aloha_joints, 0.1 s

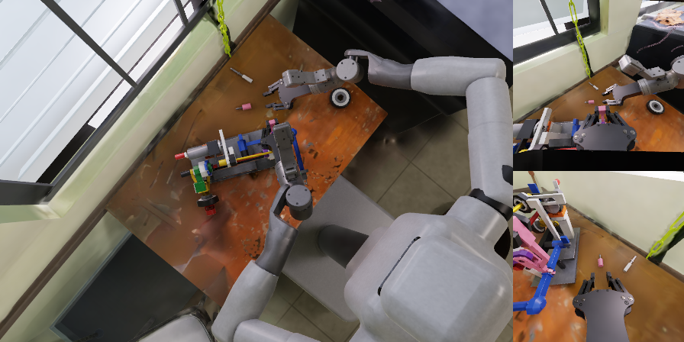R joints 44 53 -81 -73 58 -8 22, 514 -181 56, 55 68 -48, 78 -63 0, 29. L joints -51 23 82 -106 -75 23 48, 453 -114 174, 70 -52 -50, -60 -80 0, 16. Camera 368 78 1330, 3 -6 -100, -78 -62 1
[-0.888, 0.397, 1.431, -1.849, -1.317, 0.399, 0.830, 0.22, 0.769, 0.934, -1.418, -1.269, 1.005, -0.141, 0.390, 0.40]

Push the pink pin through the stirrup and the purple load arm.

[-0.888, 0.397, 1.431, -1.849, -1.317, 0.399, 0.830, 0.00, 0.779, 0.884, -1.425, -1.216, 0.996, -0.122, 0.389, 0.39]
